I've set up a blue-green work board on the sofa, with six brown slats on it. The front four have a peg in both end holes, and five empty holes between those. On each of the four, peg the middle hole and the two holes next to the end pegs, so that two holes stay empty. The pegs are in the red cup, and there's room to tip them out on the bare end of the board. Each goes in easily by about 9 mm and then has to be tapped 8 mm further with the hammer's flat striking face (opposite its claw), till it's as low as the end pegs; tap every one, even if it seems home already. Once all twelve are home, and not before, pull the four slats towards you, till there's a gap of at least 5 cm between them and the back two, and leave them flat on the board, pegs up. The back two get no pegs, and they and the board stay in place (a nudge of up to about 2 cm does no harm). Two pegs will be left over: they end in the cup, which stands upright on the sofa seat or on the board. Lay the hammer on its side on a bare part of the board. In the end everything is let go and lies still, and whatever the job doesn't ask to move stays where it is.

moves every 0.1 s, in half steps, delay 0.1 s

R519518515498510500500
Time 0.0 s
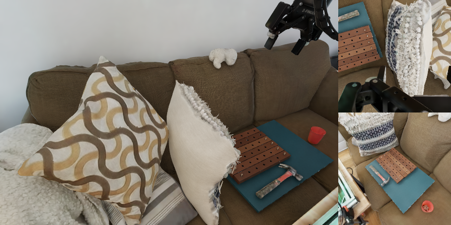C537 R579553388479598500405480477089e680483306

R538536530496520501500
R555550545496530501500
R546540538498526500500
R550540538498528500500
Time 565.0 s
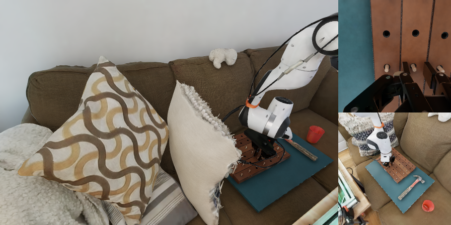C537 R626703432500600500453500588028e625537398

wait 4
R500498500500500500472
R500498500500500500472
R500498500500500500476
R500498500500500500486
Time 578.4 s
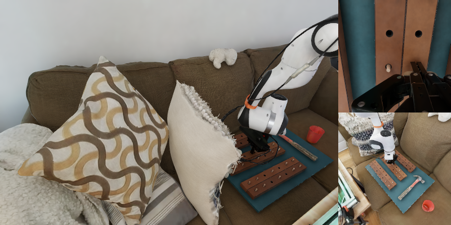C537 R623703439499600502453498588005e627538400

R528498444
R530498444
R530498444
R529498446
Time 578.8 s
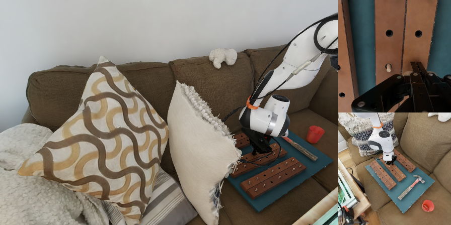C537 R624703437499600502453497588005e629538401

R526498452
R523498457
R521498459
R519498462
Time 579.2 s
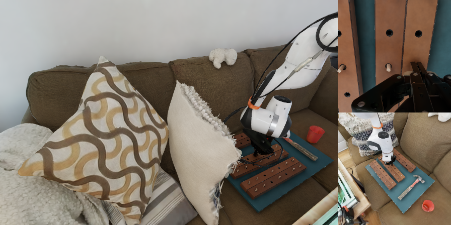C537 R625703436499600502453498588005e630538402

R519498462
R520498464
R517498468
R512498477
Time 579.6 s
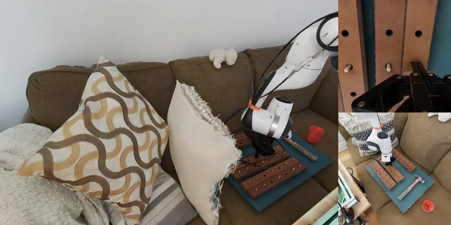C537 R627703432500600500453500588005e631537402

R506498489
hold
hold
hold
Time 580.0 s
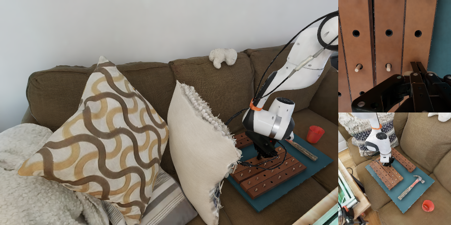C537 R628703430500600499453501588005e631537402

R499498504
R497498505
R497498505
R497498505
R497498505
R497500505
R497500505
R497500505502500500523
R497500505502500500523
R497500505502500500521
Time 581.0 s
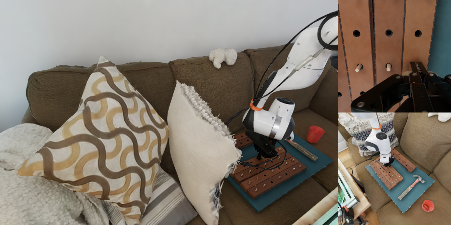C537 R628703430500600499453501588021e631537402

R497500505502498500512
R497478507
R497458507
R496426511502500500540
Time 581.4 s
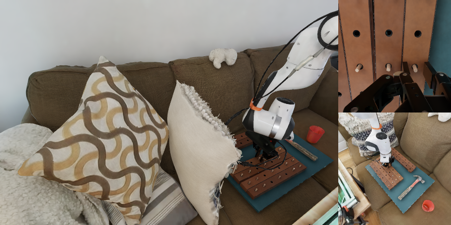C537 R627702431500600500453500588030e630533400

R494400511500500500540
R490376512498500500540
R486362511498502500540
R485354509498502500537
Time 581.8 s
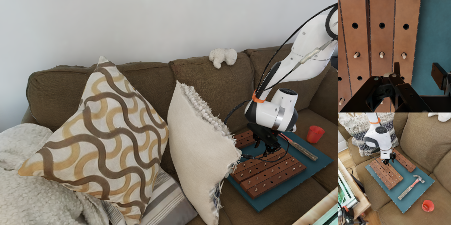C537 R627689435499600501452498588061e628524394

R487352505496502499528
R490354502496504499518
R492354501496504499508
R495396495
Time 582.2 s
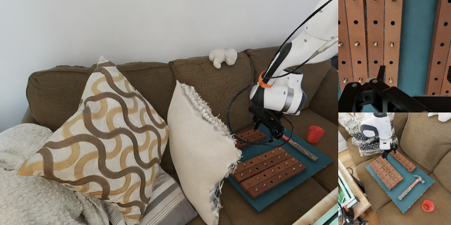C537 R624669439499600502452498588089e626510382

R498436488
R503470485
R506490489495502497500
R505494493
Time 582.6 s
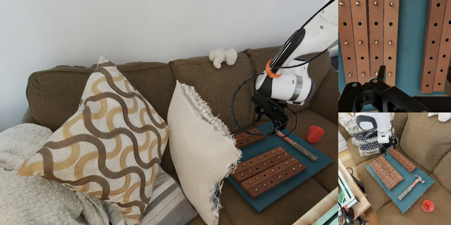C537 R624662438499600501452499588089e628503375

R500494498
R496494501
R496494501
R496496503
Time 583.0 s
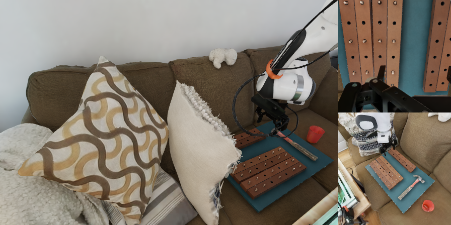C537 R624661438500600500453500588089e628503375

R498496502
hold
hold
hold
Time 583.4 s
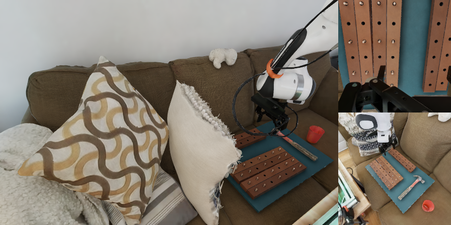C537 R624661438500600500453500588089e628502374

hold
hold
hold
hold
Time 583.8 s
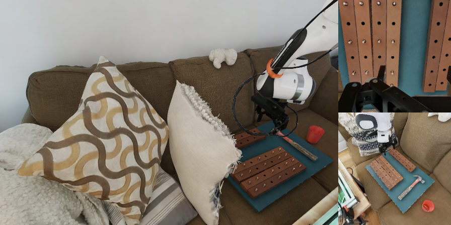C537 R624661438500600500453500588089e628502374

hold
hold
hold
hold
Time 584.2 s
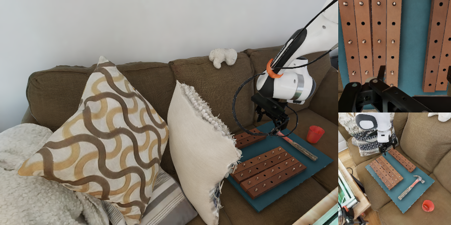C537 R624661438500600500453500588089e628502374

hold
hold
hold
hold
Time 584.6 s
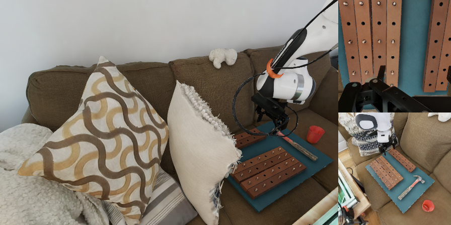C537 R624661438500600500453500588089e628502374

done
